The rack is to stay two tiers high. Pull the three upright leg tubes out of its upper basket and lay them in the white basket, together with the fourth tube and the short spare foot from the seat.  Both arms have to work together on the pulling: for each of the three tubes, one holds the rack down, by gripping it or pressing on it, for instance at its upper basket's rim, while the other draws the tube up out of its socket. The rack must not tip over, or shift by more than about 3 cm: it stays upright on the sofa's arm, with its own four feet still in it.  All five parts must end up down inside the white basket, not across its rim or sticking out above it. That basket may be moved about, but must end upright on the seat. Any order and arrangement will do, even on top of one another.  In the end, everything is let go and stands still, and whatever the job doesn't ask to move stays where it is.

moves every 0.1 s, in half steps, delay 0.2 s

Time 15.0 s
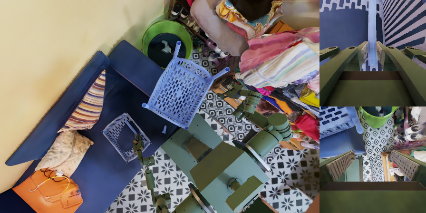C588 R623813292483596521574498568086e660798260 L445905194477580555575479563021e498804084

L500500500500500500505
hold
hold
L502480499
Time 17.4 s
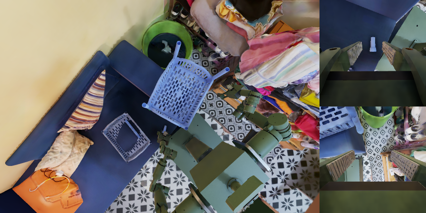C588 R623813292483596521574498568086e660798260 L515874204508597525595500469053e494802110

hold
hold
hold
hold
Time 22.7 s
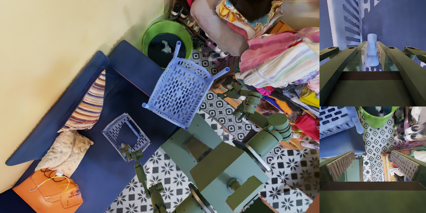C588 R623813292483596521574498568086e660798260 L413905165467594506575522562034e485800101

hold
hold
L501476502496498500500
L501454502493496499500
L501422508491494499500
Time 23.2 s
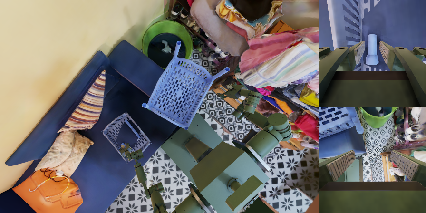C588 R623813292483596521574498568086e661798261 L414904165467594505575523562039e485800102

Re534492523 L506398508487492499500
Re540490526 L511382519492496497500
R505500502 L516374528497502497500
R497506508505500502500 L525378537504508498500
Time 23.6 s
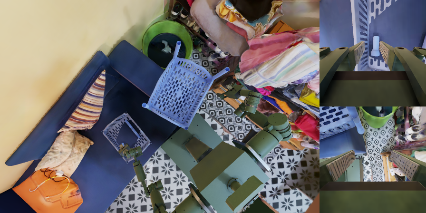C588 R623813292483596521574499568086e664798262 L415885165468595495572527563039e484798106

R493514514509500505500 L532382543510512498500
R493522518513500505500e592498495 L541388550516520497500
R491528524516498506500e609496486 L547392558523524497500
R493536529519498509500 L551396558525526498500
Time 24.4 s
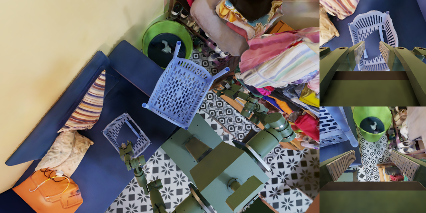C588 R618821306470582548574488567086e698796248 L435832188476593529590510542039e482797110

R488526512521494519500 L559398557525526498500
R486516504519492524500 L561396556524526496500
R488510498516492526500 L564398553523526497500
R489502494514490527500 L568398551523524497500
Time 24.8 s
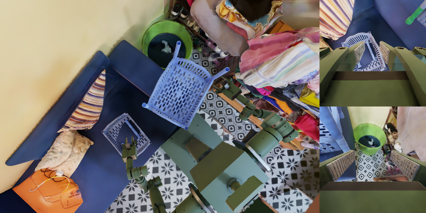C588 R615823314456563564572483567086e719788229 L449809201487585550597500524039e481794117

R487492490513490529500 L572400550520524496500
R492480486510490533500 L575400548520524496500
R492470482508488534500 L579400547518522497500
R494456481507486536500 L581402541515520496500
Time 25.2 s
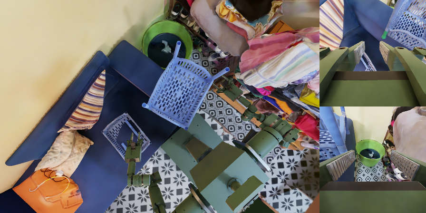C588 R614818315441541569570484570086e725780209 L465787212501576564600495505039e480788129

R495444478506484539500 L583404541515520496500
R499434477505484537500 L586406539515520496500
R500424476505484537500 L589408536514520496500
R500418476506484539500 L590408533511520495500
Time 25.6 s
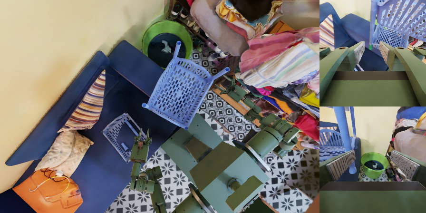C588 R615807311426519565564490576086e721778194 L484766220514568572599492489039e482778142

R501416478506482539500 L590408533511520495500
R497410477506482539500 L593412534512518497500e537444560
R495406478508482538500 L597418534510518498500e539446555
R493406479508484538500 L607432537509520501500
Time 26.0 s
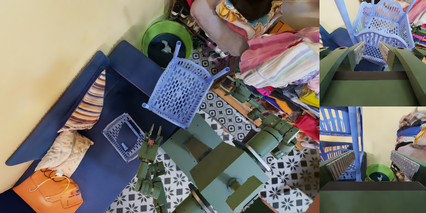C588 R615793307418498558558495581086e719778190 L501749227526562574596490475039e486768154

R489406481507486536500 L613448541508518503500
R485404480506486534489 L618478541506516508500
R482404479505486533489e498518527 L622502541505514511500e514490512
R481410480506486530483e496518526 L615530540502512514500e502500504
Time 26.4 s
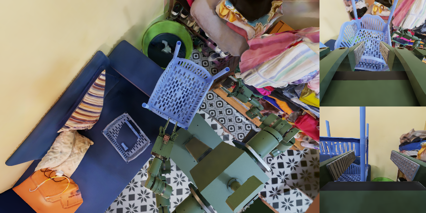C588 R614776303417475549551497586086e716782192 L526736236535558574592494461039e494760163

R479416481505488526492 L607554537502508519500
R480426485503490523491 L595562533499506518500
R483436486501490522494 L582566528499504518500e513500505
R488448488499492518493 L559550520499502513500e503498503
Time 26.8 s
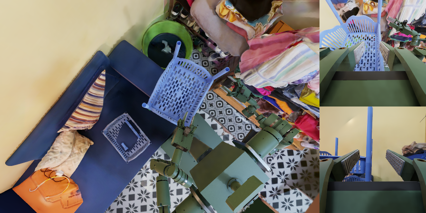C588 R608759299420457541548496588067e712787195 L553745245533561572588507453039e498759165

R492456491497492514500 L538538512498502510500
R499470494497492512500 L518518507
R505480496495492509500 L503504501
R505482496493492509500
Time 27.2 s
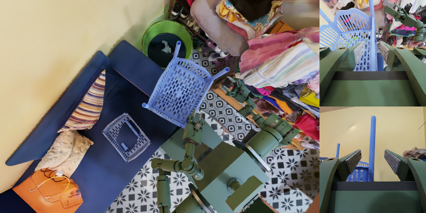C588 R605753297422452540547496588061e708789196 L562753249529564571587513452039e500759165

R505484496493492509500
R505484496495492509500
R507482495495492509500
R504490498495494504500
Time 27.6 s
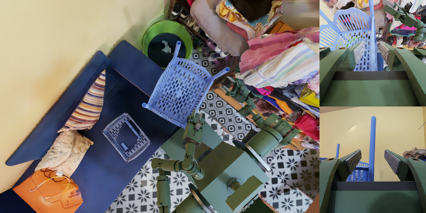C588 R605752297422451539546497588061e708789196 L562753249529564571587513452039e500759166

R502494499497496503500
R502496499
hold
hold
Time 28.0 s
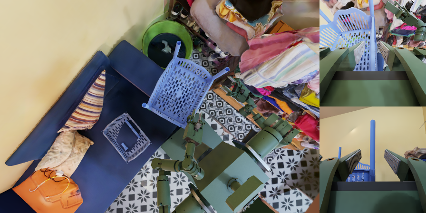C588 R606751297422450538545499589061e709790198 L562753249529564571587513452039e500760165

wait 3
R485492506500500500492 L506514508
R471482513500500500492 L510528518
R463474516500500500488 L509536520
R460472517500498500494 L509540520
R461472517500498500493 L505540517
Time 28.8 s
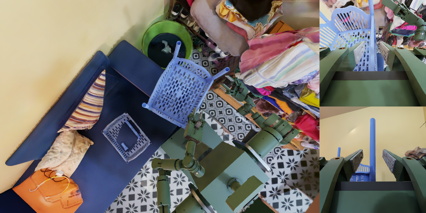C588 R601749299422450539545500590051e707792200 L564757251529564571587513452039e501761165

R464474518 L502538514
R466476517 L501534513500500500495
R469476513 L500532511500500500495e518530486
R483486505501500502460 L501520506500500500462e524526490
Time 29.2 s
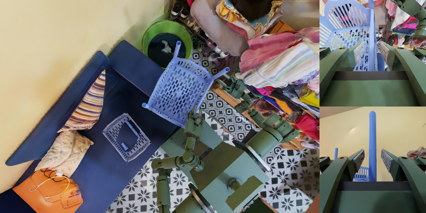C588 R593743303422451538544500590045e704796207 L565765255530564571587513452039e500766162

R496496502501500502460 L502508499499500498466
R498500501500500500467 L500502500500500500480
R498500501500500500479 L500500500500500500488
R500500500500500500479 L500500500500500500488
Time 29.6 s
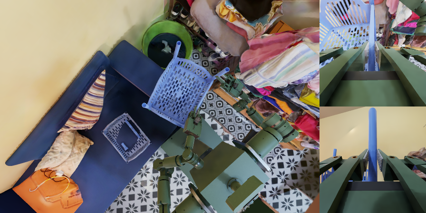C588 R590741304422450538544500590021e701798211 L565768256530564571587513452013e503769161

R500500500500500500480 L500502500500500500488
hold
R500486500
R500472500
R501468497
R500470500
R500470500
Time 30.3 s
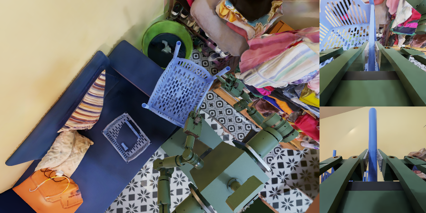C588 R590736304422450538544500590020e702798212 L565768256530563571587513452013e503769160

R499468498
R500482500
hold
hold
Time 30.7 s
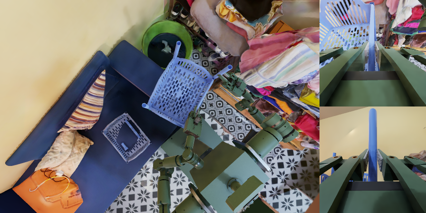C588 R590731304422450538544500590020e703798215 L565768256530563571587513452013e503769160

hold
R493478494 L500500500500500500526
R484456487 L500500500500500500526
R458442479498492501490 L500498500500500500523
R436436473496484502490 L500498500500500500506
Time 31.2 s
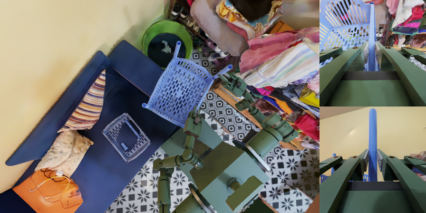C588 R588728304422450539544500590020e702798218 L565768256530563571587513452024e503769161

R408456474494472502490 L499474492e518492507
R386482477490462502490 L496450485e521478517
R388494483490460502490 L491422493508500494508
R394498487490462502490 L482400503516500487508
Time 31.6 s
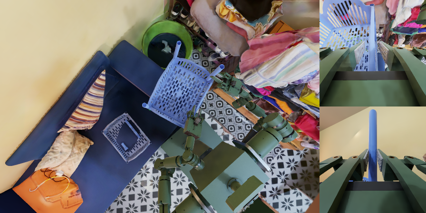C588 R571718299417451528528506596020e697800238 L565765255529564571587513452038e504769161

R420500491492474501490 L472398532528502475509
R447498492496482502490 L464400557540504467505
R472500497498490501490 L455408563543502464507e478558453
R496500500 L456410565544502461506
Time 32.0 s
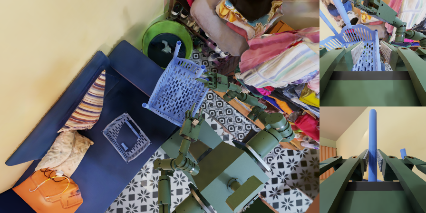C588 R550718296413451508502514599020e687797258 L559740261541540582588508453047e503770159

L454412565542504462508
L454410565542504460506
L458420559537502464507
L466432552533502471500
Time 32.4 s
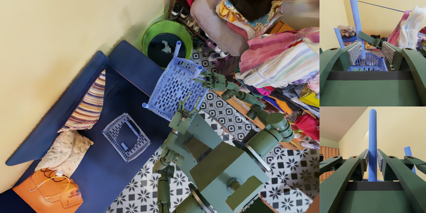C588 R549718296413451508501514599020e685797260 L551721274549500587587500451054e501779152

L476450536524502479500e471486504
L482468525513502486500e467482505
L492484512507502495500
hold
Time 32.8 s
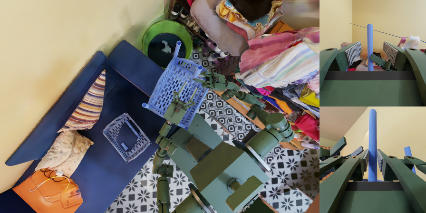C588 R549718296413451508501514599020e685797260 L544706284547469583586493449058e499779151

hold
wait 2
L511492521501500497492
L520484541501498497492
L526480545500500500489
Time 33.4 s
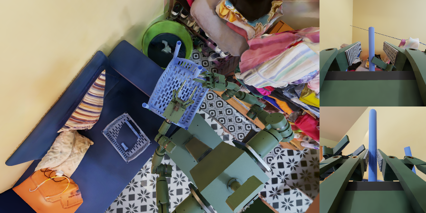C588 R549718296413451508501514599020e685797260 L544705287547469583586492449056e498776154

L527482547
L525480544500500500495
L524482540
L514490522500500500460e485470515
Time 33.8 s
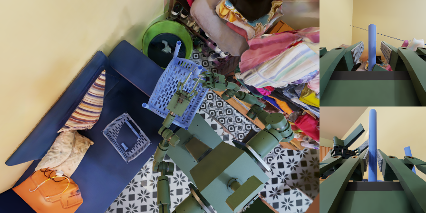C588 R549718296413451508501514599020e685797260 L549702296546469583586492449045e500769159

L504496505500500500460e477484503
L500500500501500502471
L500500500500500500480
L500500500500500500480
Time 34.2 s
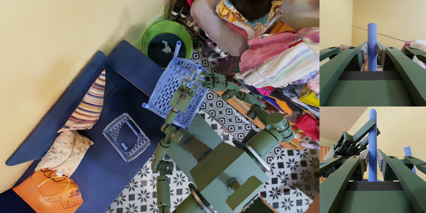C588 R549718296413451508501514599020e685797260 L551700300546468583586492449021e498764162

L500500500500500500480
hold
hold
hold
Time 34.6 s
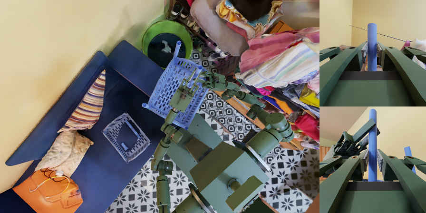C588 R549718296413451508501514599020e685797260 L551700300546469583586492449021e498764162

R500500500500500500530
R503500501500500500530
R509504501500500500527 L478488501
R514510498500500500510 L457476501
R521514498 L444482481493498505490
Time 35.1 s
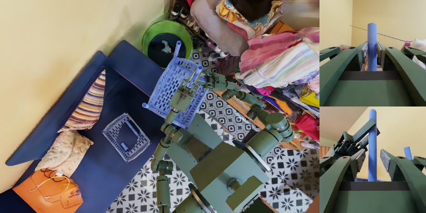C588 R550718296413451508501514599048e687797260 L550699300546468583586492449021e496764162

R527516497 L437490460486496508490e477516482
R523520497500502496500 L432504433479490511490
R517524495499504494500 L429516411473488514490
R509522492499504494500 L426518399471488514490
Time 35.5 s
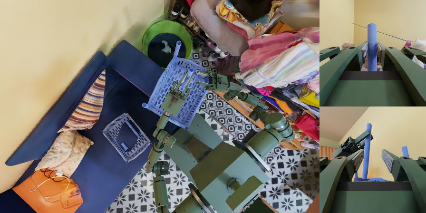C588 R554721295413451508502514599048e691797257 L539697293546478586587491452021e489763160

R500522489499506492500 L425518397470488515490
R490522487499508487500 L425518397470488515490
R483522486501508487500 L427516396470490517490
R475522482500510485500 L424524400470488515490
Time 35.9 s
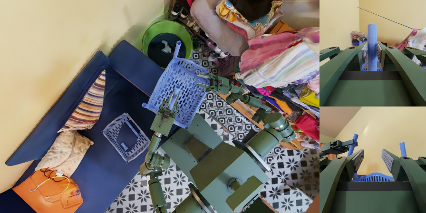C588 R555726293410457512507514599048e695797254 L522703271539505592592491462021e478763153

R470526480498512481500 L422530405471486514490e447456477
R468526477500512480500 L425548412472488512490e460476474
R466528476499512478500 L426558419475486508490
R465530474499510477500 L424574430477484508490
